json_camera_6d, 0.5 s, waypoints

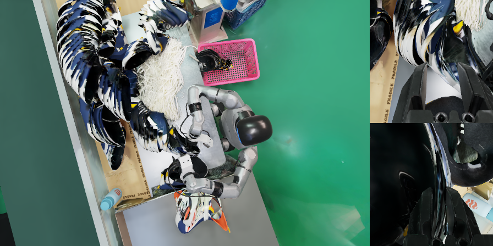R 17 140 1181, -22 66 72, -14 70 -70, 13. L -38 159 1058, -43 -62 66, 90 -37 25, 32. Camera 1322, 0 -4 -100
{"right": {"position": [0.017, 0.140, 1.181], "rotation": [0.966, 0.253, 0.063, -0.139, 0.704, -0.696], "gripper": 0.013}, "left": {"position": [-0.038, 0.159, 1.058], "rotation": [-0.089, -0.694, -0.714, 0.897, -0.368, 0.246], "gripper": 0.032}}

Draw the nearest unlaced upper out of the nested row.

{"right": {"position": [0.018, 0.138, 1.184], "rotation": [0.966, 0.252, 0.056, -0.145, 0.710, -0.689], "gripper": 0.028}, "left": {"position": [-0.038, 0.159, 1.058], "rotation": [-0.089, -0.694, -0.714, 0.897, -0.368, 0.246], "gripper": 0.032}}
